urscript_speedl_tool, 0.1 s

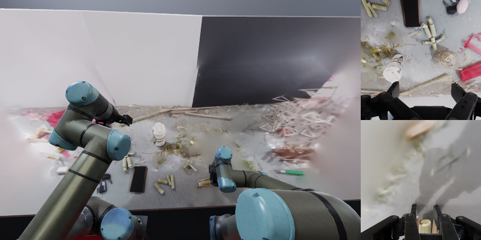R 232 946 402, 0 100 -1, 22 -1 -98, 31. L -273 545 504, 1 89 46, -100 -2 5, 88. Camera 962, 2 71 70, 100 -3 0

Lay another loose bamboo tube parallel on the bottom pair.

speedl(in_tool([-0.070, 0.004, 0.002, 0.01, 0.02, 0.01]), a=5) # right
rq_move(174) # right
speedl(in_tool([0.000, 0.000, 0.000, 0.00, 0.00, 0.00]), a=5) # left
rq_move(0) # left
